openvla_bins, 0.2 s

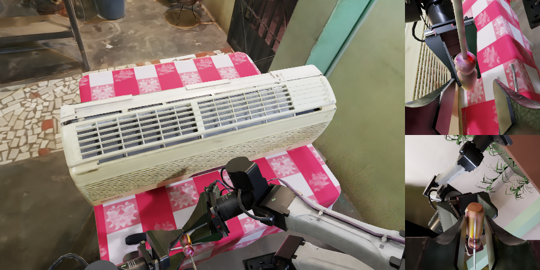R -34 227 556, -90 42 4, 42 87 26, 24. L -50 243 534, 86 -14 48, 6 98 18, 51. Camera 777, 11 -57 -81

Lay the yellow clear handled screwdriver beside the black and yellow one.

128 128 128 129 128 128 0 129 128 130 128 126 129 150
